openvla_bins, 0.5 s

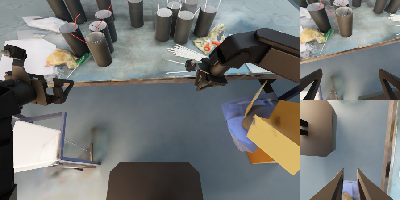R 183 -52 504, -29 50 82, -7 -86 50, 22. L -291 -58 410, 16 -40 90, 98 17 -10, 99. Base. Camera 547, -1 -50 -87

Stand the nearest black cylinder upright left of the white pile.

128 128 128 128 128 128 56 128 128 128 128 128 128 253 148 126 128
